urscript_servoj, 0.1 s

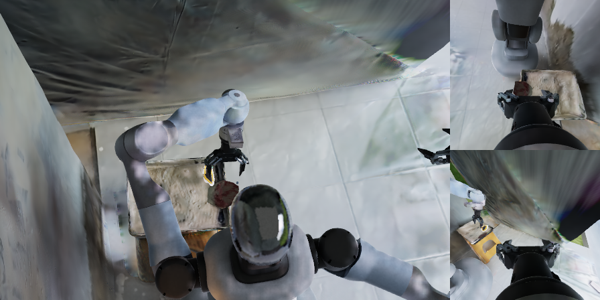R joints -144 33 137 89 49 -33 -80, 297 -579 897, 71 39 -59, 48 -88 -1, 103. L joints 128 82 -86 -82 -36 -34 81, 377 22 646, -36 15 -92, 6 99 14, 99. Camera -334 136 2379, 42 -7 -90, -16 -99 0
servoj([-2.5192, 0.5716, 2.3952, 1.5517, 0.8562, -0.5688, -1.4035]) # right
rq_move(0) # right
servoj([2.2300, 1.4233, -1.4929, -1.4297, -0.6269, -0.5972, 1.4166]) # left
rq_move(10) # left

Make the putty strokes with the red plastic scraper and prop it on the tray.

halt
